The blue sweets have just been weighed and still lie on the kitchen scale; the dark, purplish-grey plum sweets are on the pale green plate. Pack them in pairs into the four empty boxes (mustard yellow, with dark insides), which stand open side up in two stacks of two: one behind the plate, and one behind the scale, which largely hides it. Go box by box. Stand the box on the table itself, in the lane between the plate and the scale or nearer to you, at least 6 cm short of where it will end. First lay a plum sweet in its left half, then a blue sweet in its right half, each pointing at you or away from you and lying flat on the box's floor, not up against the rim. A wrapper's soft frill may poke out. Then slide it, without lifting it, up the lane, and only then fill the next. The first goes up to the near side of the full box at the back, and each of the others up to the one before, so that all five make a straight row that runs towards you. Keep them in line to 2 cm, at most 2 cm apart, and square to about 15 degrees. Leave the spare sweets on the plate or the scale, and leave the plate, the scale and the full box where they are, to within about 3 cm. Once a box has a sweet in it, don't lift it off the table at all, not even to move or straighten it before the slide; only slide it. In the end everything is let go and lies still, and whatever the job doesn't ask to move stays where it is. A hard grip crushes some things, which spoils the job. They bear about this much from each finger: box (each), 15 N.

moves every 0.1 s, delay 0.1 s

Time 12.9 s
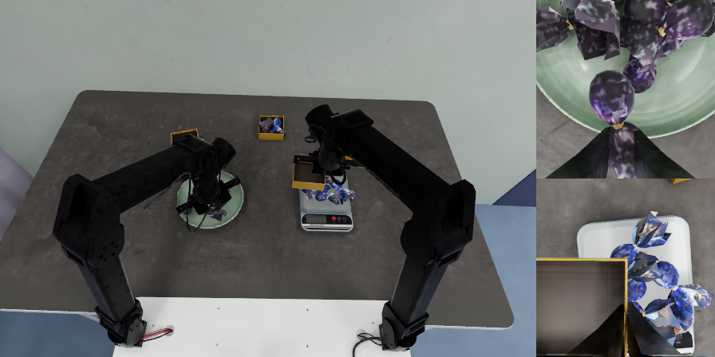C557 R537675368504597525599498489002 L466691350500600500587500550017

R483497482 L502497500500511500490
R485500482501499500500 L502498500500511500490
R482503478 L502497500500513500490
R474504472501498500500 L502497501501514500490
R483501483 L501498501501510500490
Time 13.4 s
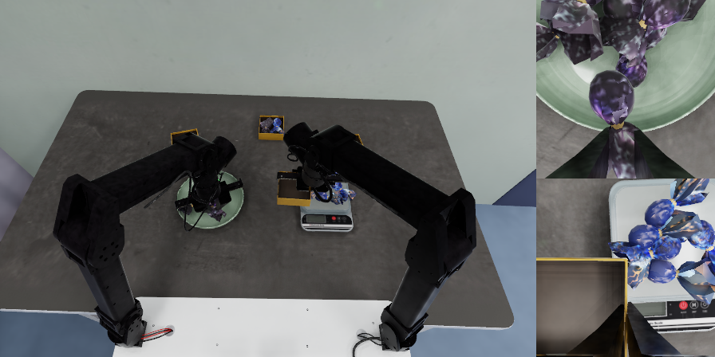C557 R526676356503597525600498493002 L466690350500600500594500533017

R487507485502499500500 L501497501500511500490
R485513482 L501496501500513500490
R478518477501498500500 L502496500501515500490
R485510486 L502498500500510500490
R490515491502499501500 L502497501500510500490
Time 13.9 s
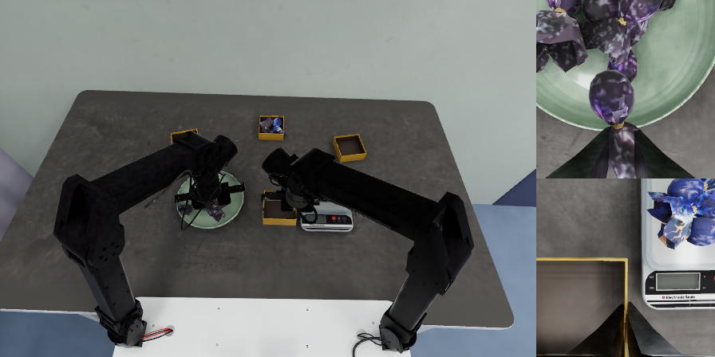C557 R518682347503597525600498496002 L467689349500600500599500517017

R491524491 L501496501501512500490
R488528488501498500500 L501497500501514500490
R490518493 L502497500501511500490
R496515498 L502498500500506500490
R499515501 L501498501
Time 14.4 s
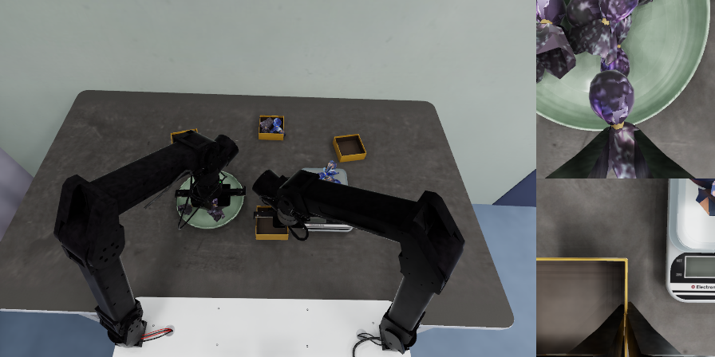C557 R514693343502597526600498498002 L467688349500600500600500502017

R500516501
R500512501
R500510501
R500508501
R500507501
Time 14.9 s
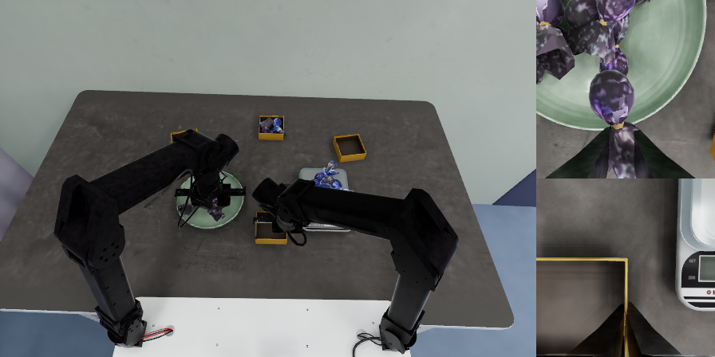C557 R514700343502597526600498498002 L467688349500600500600500501017

R501506501
R501507501
R501506501
R501503501
R501501501
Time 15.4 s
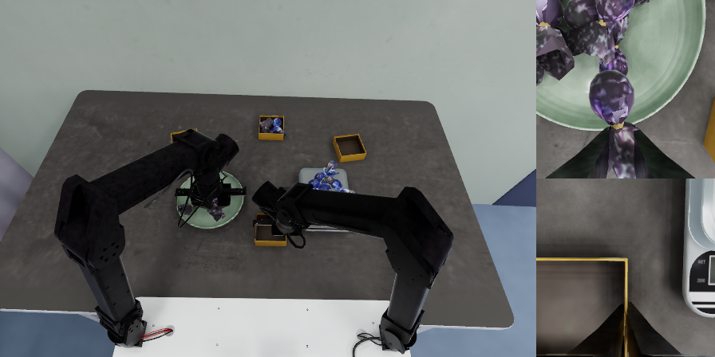C557 R514703343502597526600499498002 L467688349500600500600500501017

R502500500
R502500500
hold
hold
hold
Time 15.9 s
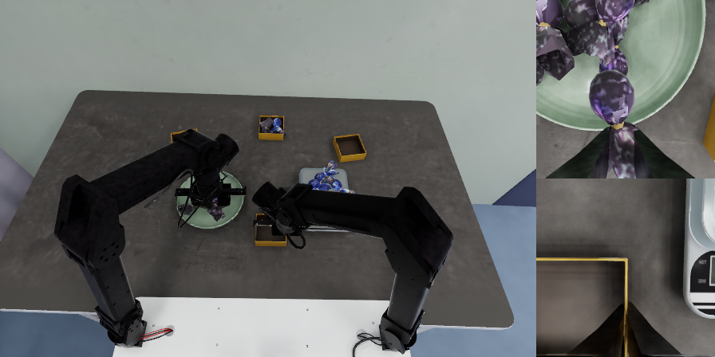C557 R514703343502596526600498498002 L467688349500600500600500501017

R501499500500500500523
R500499500500500500523
R500499500500500500513
hold
hold
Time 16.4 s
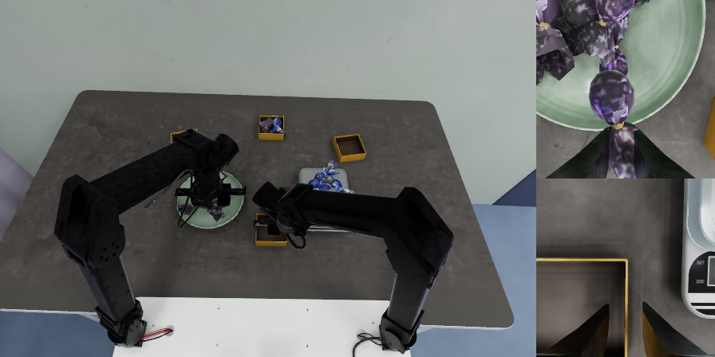C557 R514703343502596527600498498024 L467688349500600500600500501017

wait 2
R500485500
R500470500
R500476500
R508480502498500499500
R514476505495500499500
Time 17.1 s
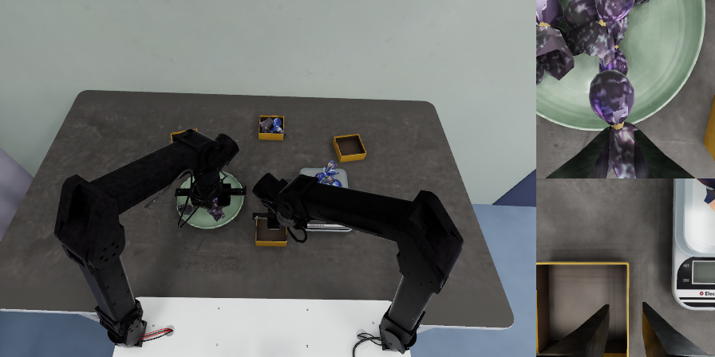C557 R515694344503596527600498498024 L467688349500600500600500501017

R512474506496500500500
R517481507494499500500
R524486510490498500500
R528484515490499501500
R518490508492498501500
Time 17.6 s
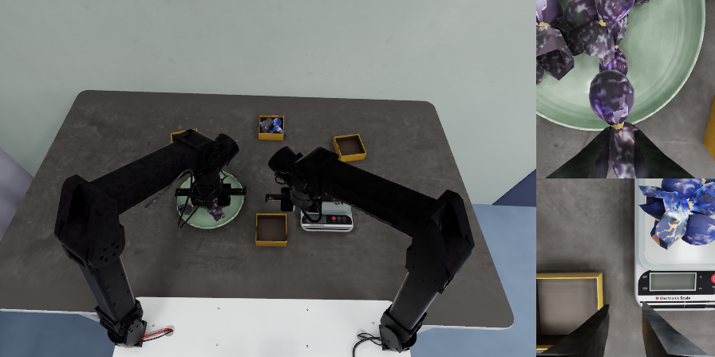C557 R525682351502598518600499495024 L467688349500600500600500501017

R518493507492498500500
R522492511491498501500
R529490516490499501500
R519494509492498501500
R518495508492497501500 L507500498500501500490
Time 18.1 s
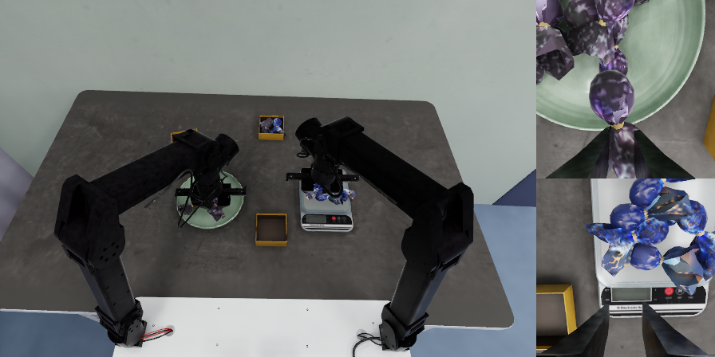C557 R537677358502600508600498495024 L467688349500600500600500501017

R522493512491497501500 L513500496500503500490
R530492516491499501500 L517500494500504500490
R520495509493499501500 L511500496
R506499500495498502500 L518500493500505500490
R497501497497498502500 L529500490500507500490
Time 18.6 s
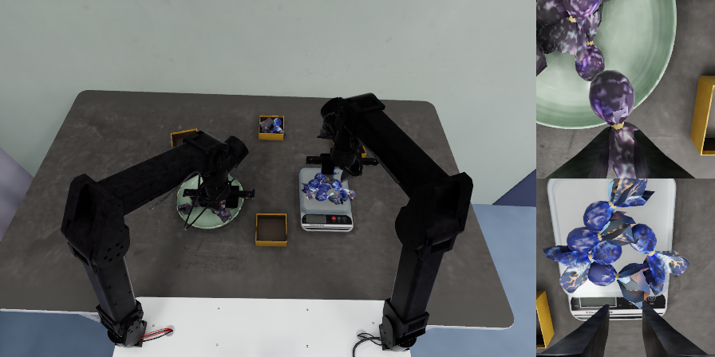C557 R547674364502600499600497496024 L474688348501600500600499495017

R496502498 L528500490500507501490
R496502499 L527500490500507501490
R497502499 L526499490500507501490
R497501499 L526500490500507501490
R497501499 L514500494499503501490
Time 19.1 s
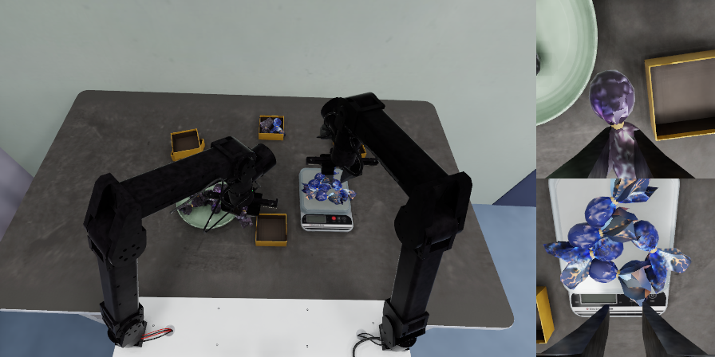C557 R546674364501600497600499497024 L489687343502600500598498481017

R498501499 L510500495500502502490
L511500495500503501490
L513501494500503501490
L510501495500502501490
L507500496500502501490
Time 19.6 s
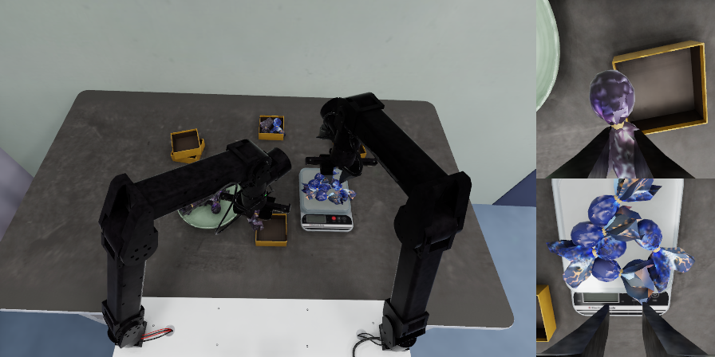C557 R546674363501600497600499497024 L495687341501600500597499476017

L506500497
L506500497500502501490
L506501496
L506501497500502501490
L503501498
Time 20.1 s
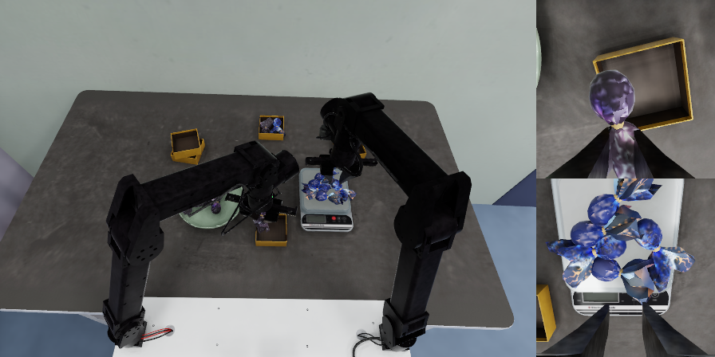C557 R546674363501600497600499497024 L499687340502600500596498473017

hold
hold
hold
hold
hold
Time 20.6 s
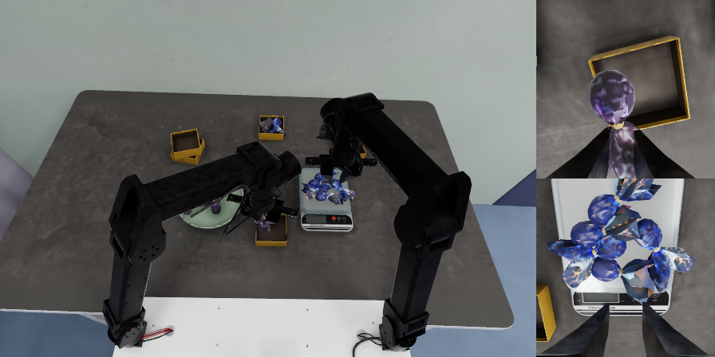C557 R546674363501600497600499497024 L499687340501600500596499473017

hold
R505506503500493500508
R511512506500486500508
R514516509500481500500 L501505499
R515517510501480500500 L502510498
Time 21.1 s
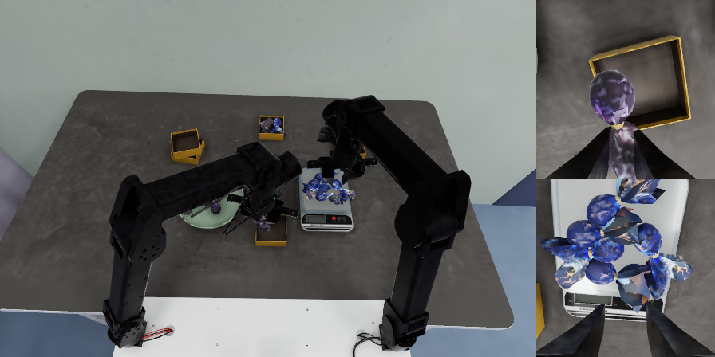C557 R548678365501600496599500511031 L499688340501600500596499473017

R514518510501479500500 L502517497
R515519511501479500500 L502520498
R513521509500481500500 L502524499
R510520507500484500500 L502525500
R506514505501490500500 L502517500
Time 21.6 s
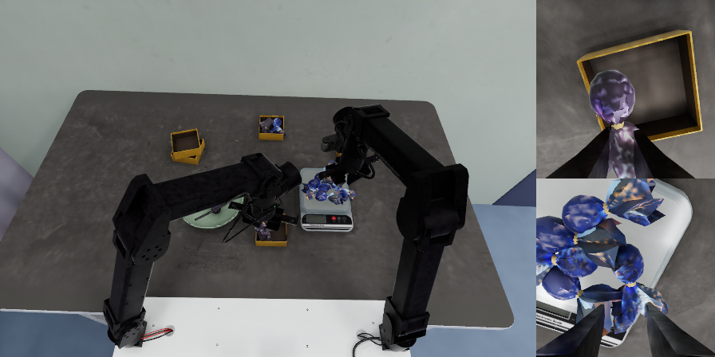C557 R555688368501600496592500540031 L499697339500600499596500472017

R503512503501495500500 L502511501
R501512502 L501509501
R501513502 L500510500
R501511502 L500509500
R501509501 L500507501
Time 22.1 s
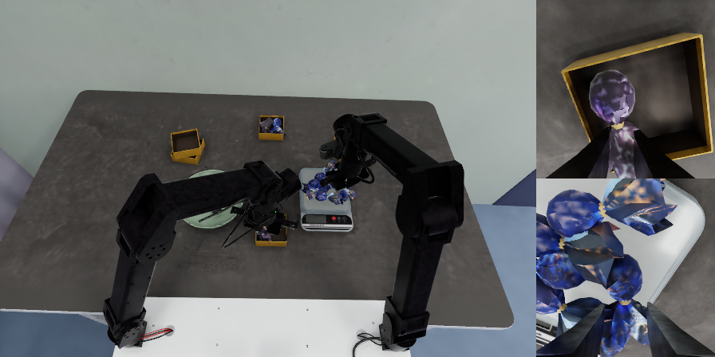C557 R555693369501600497590500544031 L499702339500600500596500472017

R501508501 L499506500
R501508501 L499506500
R501508501 L499506500
R501506501 L499506501
R501504501 L499504501
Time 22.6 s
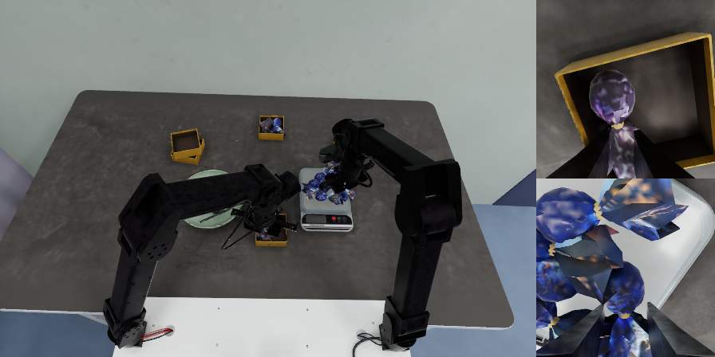C557 R555697369501600497590500544031 L499704339500600500596500472017

R501502501 L499502501
hold
hold
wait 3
R501500500500500500475 L500500500500500500514
R501500500500500500476 L500500500500500501507
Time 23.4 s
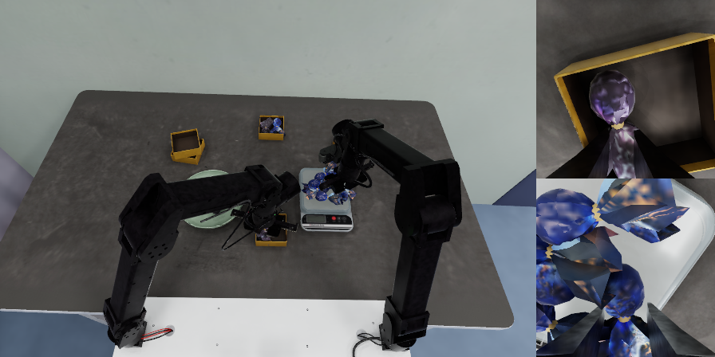C557 R556697369502600498590499544019 L499705339500600500596500473019

R498500499499500501488
R498500498499500501490
R498500498499500501490
R498500499499500501490
R498500499
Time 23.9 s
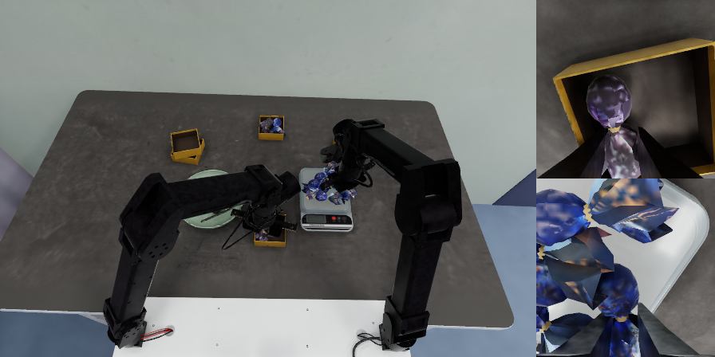C557 R556697369502600498590499544017 L499705339500600500596500473023

hold
hold
R499487499 L500487500
R499474500 L500473500
R501470501501506499490 L496466503
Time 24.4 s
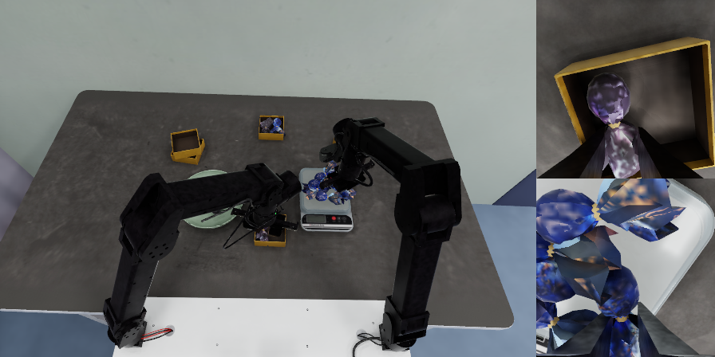C557 R555694369500600495590502544017 L500700339500600500596500473023

R502474500502511498490 L492465505
R502482499501514498490 L482475514500497500500
R502487500501516498490 L474484521501495500500
R502489501502514498490 L475490522502495500500
R501490501502513498490 L476493522503496500500
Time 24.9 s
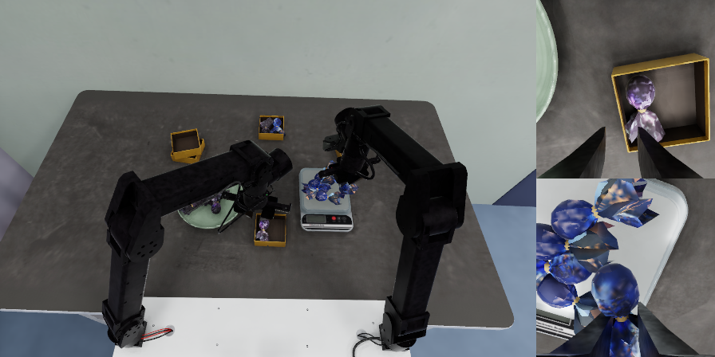C557 R554687368500600495597502526017 L492689347500600502598500479023

R501489502502513498490 L475495523503496500500
R502489501502514498490 L472496527503495500500
R502489501502514498490 L472496528503496500500
R502489501502514498490 L473496527503496499500
R502490502502514498490 L474495528503496499500
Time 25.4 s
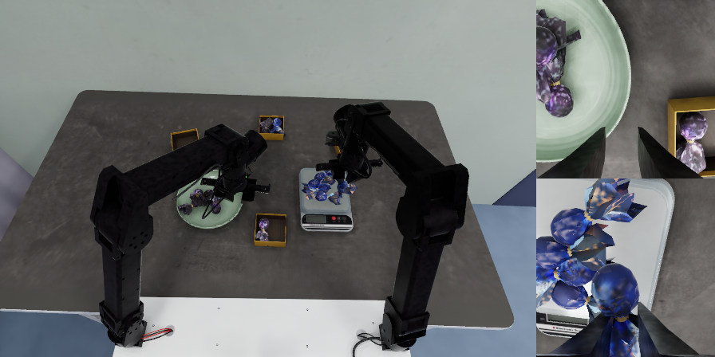C557 R553684368499600495600501506017 L479688358499600505599502488023

R503492502502510498490 L474495528503496499500
R503494502502505498490 L474496528503496499500
R504495502502501498490 L473497527503496500500
R504495503502500498490 L473497528503495500500
R504495503502500498490 L473497528503495500500
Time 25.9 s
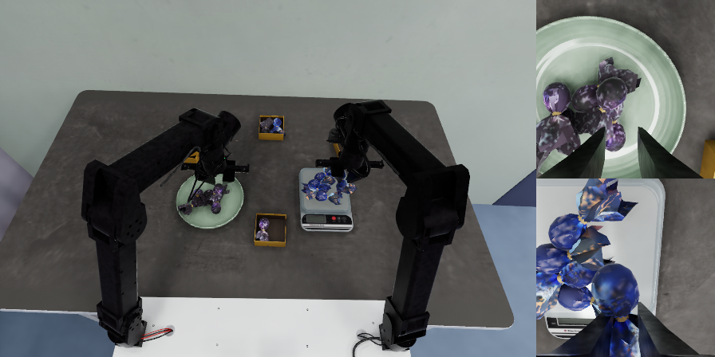C557 R553683368499600495600501498017 L466686371499600510600501497023

R504496502502500498490 L473497527503496500500
R503497501 L473497527503496500500
R503498501 L473497527503496500500
R502500501 L473497527502495500500
L473497527502495499500
